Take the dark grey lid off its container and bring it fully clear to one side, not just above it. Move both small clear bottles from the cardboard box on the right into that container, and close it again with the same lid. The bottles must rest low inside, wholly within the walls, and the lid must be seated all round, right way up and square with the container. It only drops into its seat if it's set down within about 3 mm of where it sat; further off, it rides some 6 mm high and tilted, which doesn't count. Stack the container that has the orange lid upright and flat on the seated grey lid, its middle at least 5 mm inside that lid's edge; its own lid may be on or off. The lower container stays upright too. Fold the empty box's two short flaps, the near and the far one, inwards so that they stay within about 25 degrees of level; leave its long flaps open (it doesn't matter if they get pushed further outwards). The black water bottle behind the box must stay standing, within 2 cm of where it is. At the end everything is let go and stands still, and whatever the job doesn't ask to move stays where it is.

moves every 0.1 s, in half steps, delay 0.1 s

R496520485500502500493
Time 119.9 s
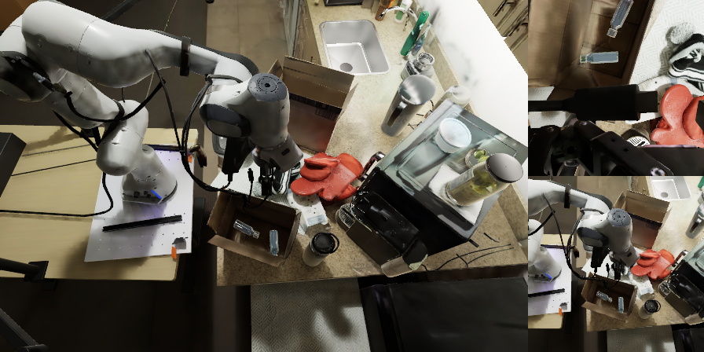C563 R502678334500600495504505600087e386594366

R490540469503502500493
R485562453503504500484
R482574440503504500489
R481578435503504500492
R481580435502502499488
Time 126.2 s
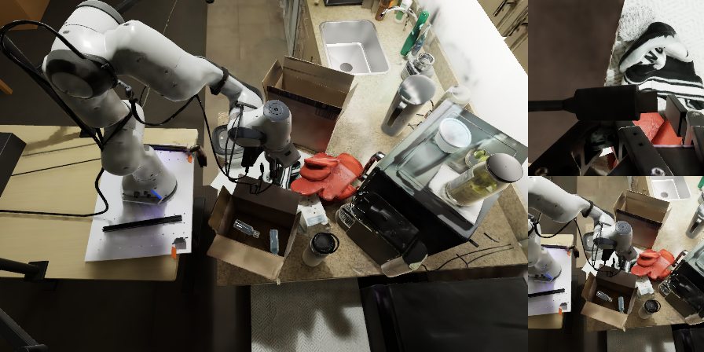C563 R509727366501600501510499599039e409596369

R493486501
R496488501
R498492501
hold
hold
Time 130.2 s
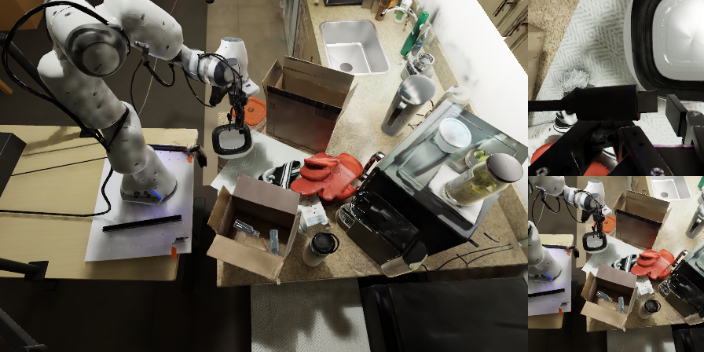C563 R475732418503593464494536593039e403595381

R471508562488496502500
R468510565487494500500
R467510568487494500500
R461512578484494500500
R455516588484494500500
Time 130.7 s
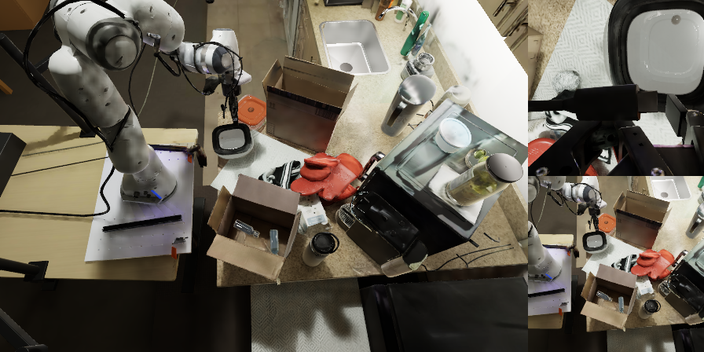C563 R469733430506590456490544589039e407597387

R454520589483492501500
R460522581486494501500
R470532565488496502500
R481538549491498502500
R486540534491498502500
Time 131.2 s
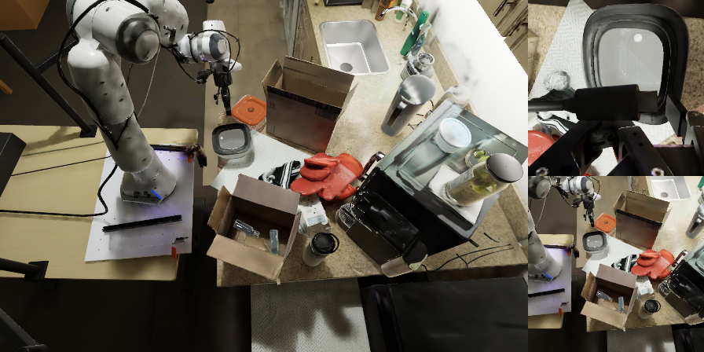C563 R461736444509586449487552585039e414601395

R489538527494498502500
R491528520
R493522516
R494518512
R496518511
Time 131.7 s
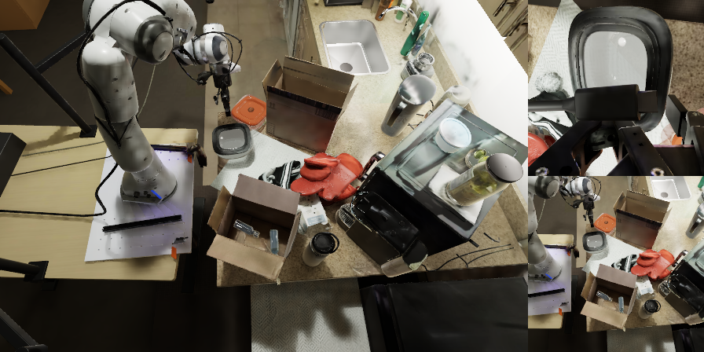C563 R459742447510584447486554583039e419605400

R495520509
R495522509
R496520511
R496516511
R497512513
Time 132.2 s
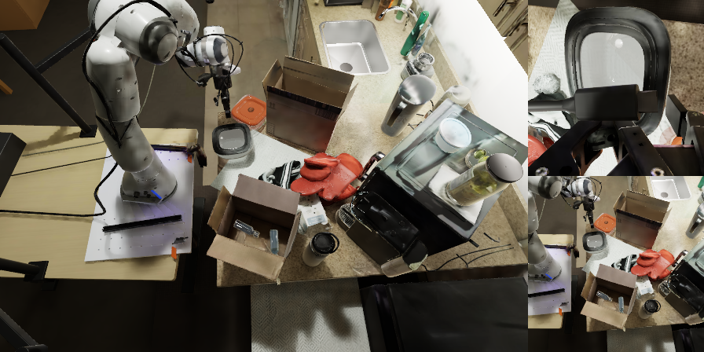C563 R459745447510584446486555582039e421606401

R497508513
R499506511
R498506510
R498506510
R498506510
R498506510
R496506508
R496506508
R496506508
R498506507
R498506507
R499506506
R499504506
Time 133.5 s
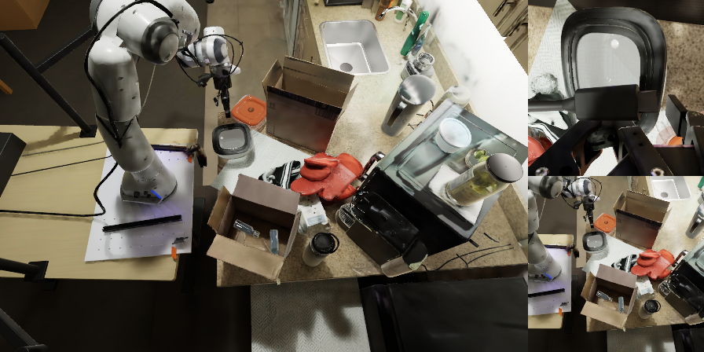C563 R459746448510584446486555583039e422607402

hold
hold
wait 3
R499522496
R501538494498502501500
R501544492
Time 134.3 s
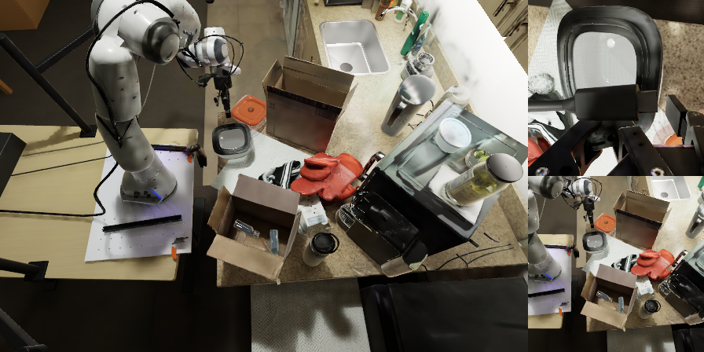C563 R459747448509584447486554583039e422607403

R502548490
R504542492
R505536493
R505528493500500497500
R505522496
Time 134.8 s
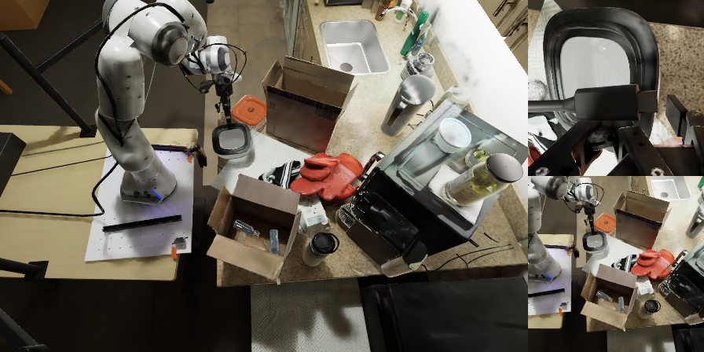C563 R459755446508584446486554583039e426611405

R505518493
R504516492
R504516489
R501514489
R501510492
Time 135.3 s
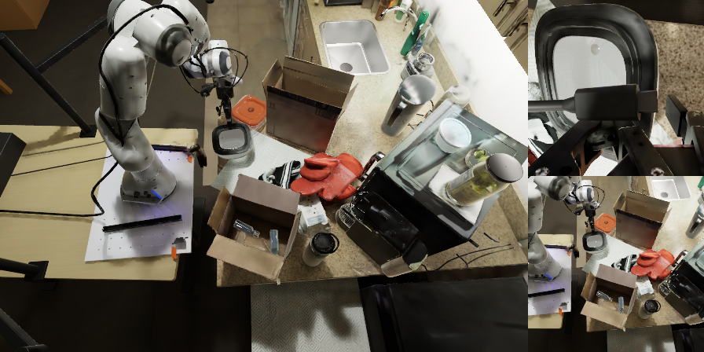C563 R459758445508584446487554583039e428612406

R499506493
R499502493
R501500494
R501500494
R501500494
R499500496
R499500496
R498500494
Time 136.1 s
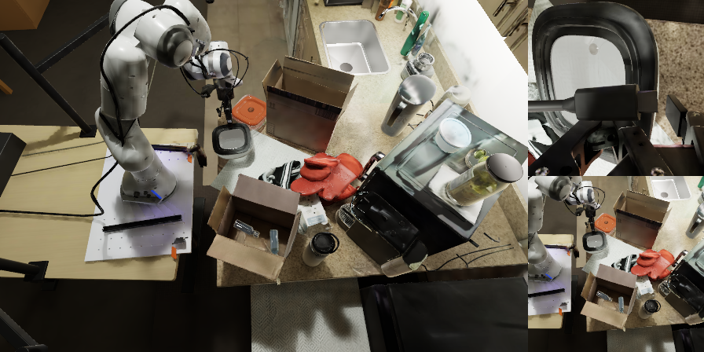C563 R460759445508584446487554583039e428613407

R498500494
R498500494
R498498494
R498498494
R498498494
R499498496
R499498496
R499498496
R499498496
R499498496
R499498496
R500496497
R502496499
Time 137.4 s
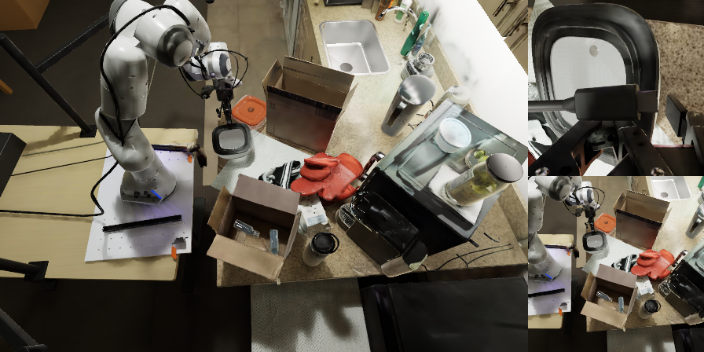C563 R459760444509584446487555583039e428613407

R502496499
R502494499
R502494499
R502494499500502500460
R502494499500502500460
R502494499500500500464
R500496500500500500473
R499496498500500500476
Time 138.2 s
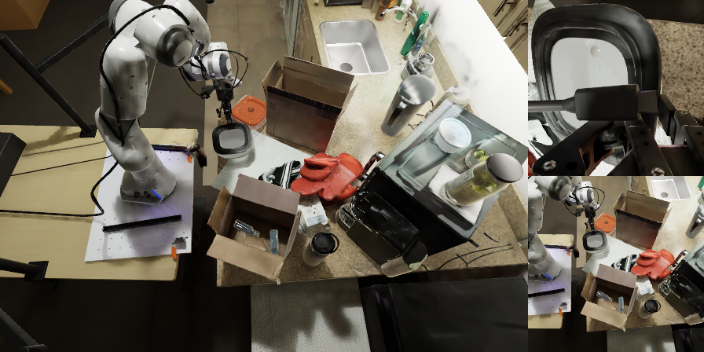C563 R459760444509584446487554583023e428612407

R499496498500500500476
R499496498500500500476
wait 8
R500484500493500501490
R500468500484500500490
R498452504477496498490
R496440514472494497490
R489446534475480497490
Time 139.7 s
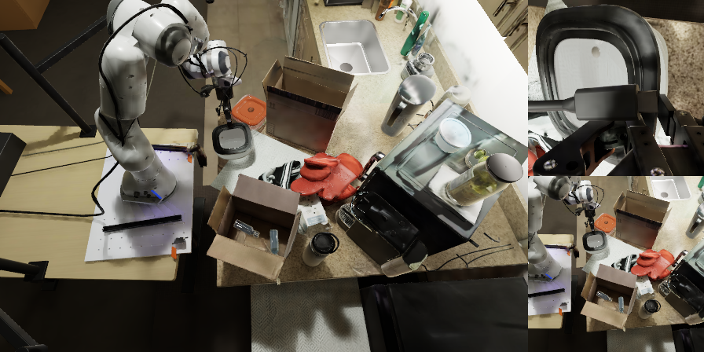C563 R460756443511580441487559579022e427612407

R483458549480468498490
R480474558487456500490
R481484559490450500490
R486488555491448502490
R488490551491446502490
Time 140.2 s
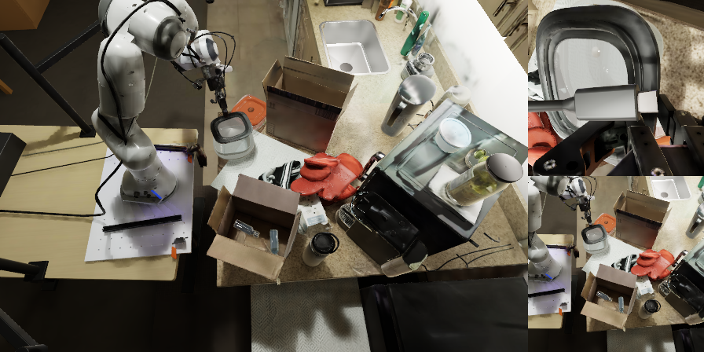C563 R455750452526576440473565571022e422612411

R489494547491446502490
R488498546493444501490
R490502544496444501490
R491506543497442503490
R496508539498442504490
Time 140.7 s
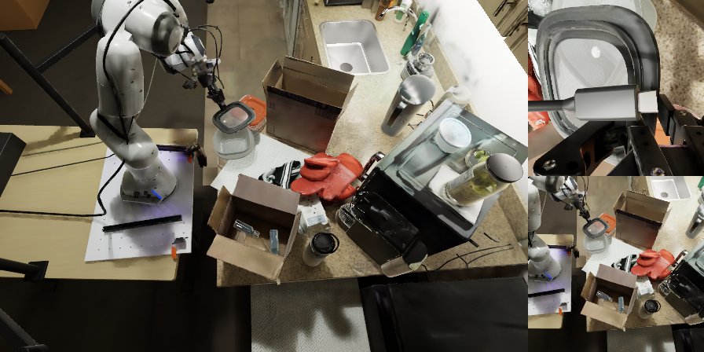C563 R453750461546574451452567556022e419612413

R501510536498442504490
R504512533498444504490
R507514531498444504490
R508518529498444504490
R514520527498444504490
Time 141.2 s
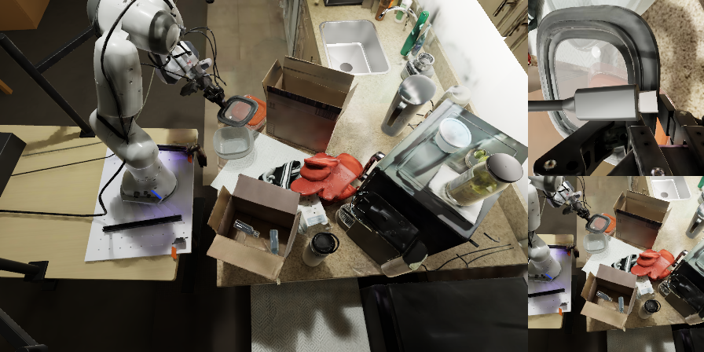C563 R453753468559575470434566536022e417611413

R520524525499444506490
R525526521499444506490
R528528519498448507490
R528526519498450507490
R524528517498460507490
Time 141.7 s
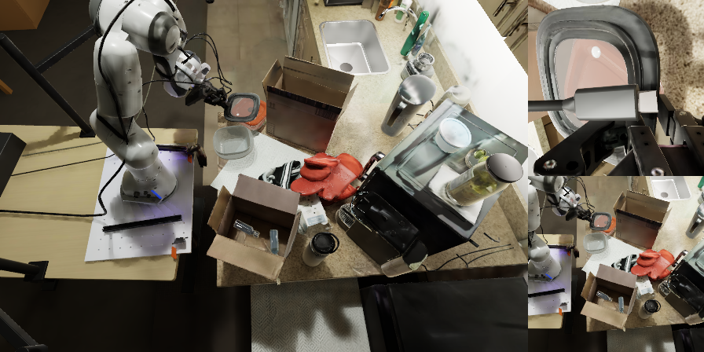C563 R456759473564577494424564509022e419611412

R520528515498468507490
R516530513498476507490
R512526511497484505490
R509528511497490505490
R507530512498492504490
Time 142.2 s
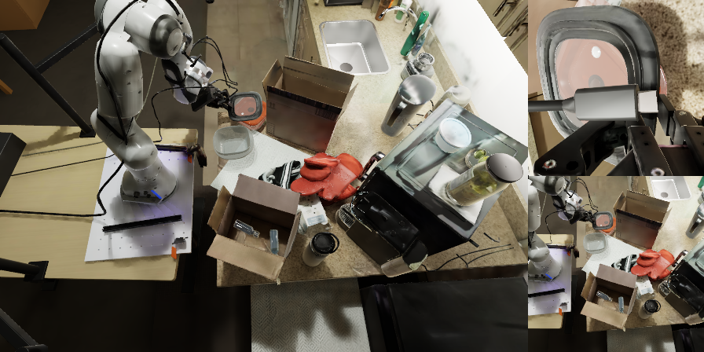C563 R458761473563578502422563498022e421611411

R507532512499494506490
R510536512499494506490
R511534514499496506490
R511528517
R511522520
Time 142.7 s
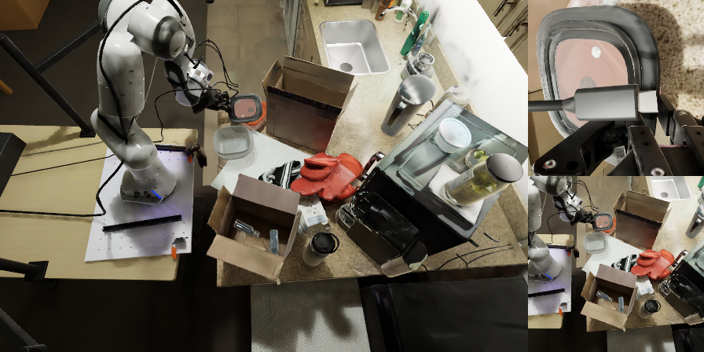C563 R458764473561579503421561494022e422612411

R511518520
R511516520
R511516520503500503516
R511516520503500503516
R512516518503500503516
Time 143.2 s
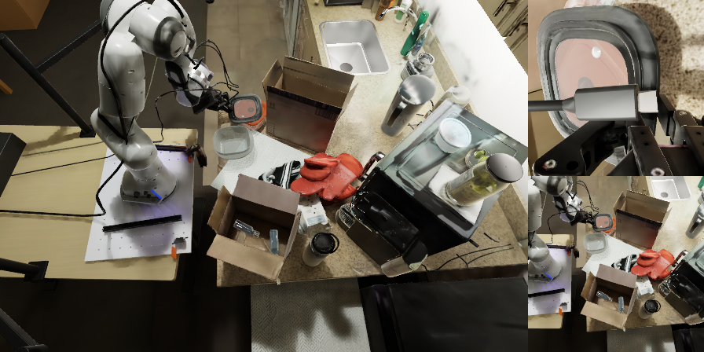C563 R458765473561579503421561494026e423613412

R512516518503500503508
R511516517
R511516517
R511516517
R511516517
R509516518
R509516514
